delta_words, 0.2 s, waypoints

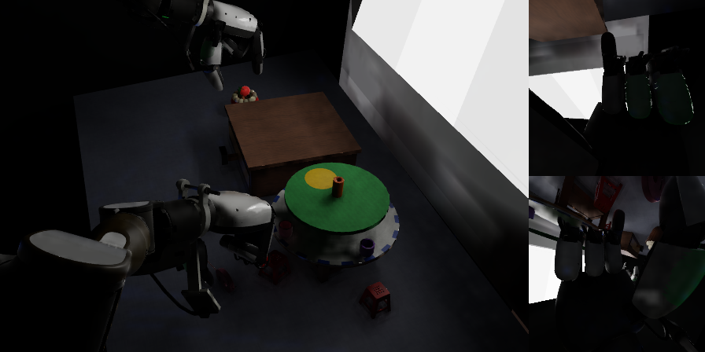R -54 607 524, -17 94 29, -79 5 -61, 54, tips 29 113 71, 31 35 77, 19 75 5, 35 73 -7, 50 72 -24. L -52 525 952, 45 74 -51, 79 -5 61, 75, tips 36 -129 67, 38 -29 72, 19 -76 8, 34 -74 -5, 46 -74 -24. Camera 667, 0 64 77, 100 0 0

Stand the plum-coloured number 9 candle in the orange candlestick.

R left 6 down 3 away 4 tipaway 3 cw 4 tipleft 6 open 7t500500500i500500500 L left 21 down 39 away 49 tipnear 5 ccw 22 open 12t500498500i500502500
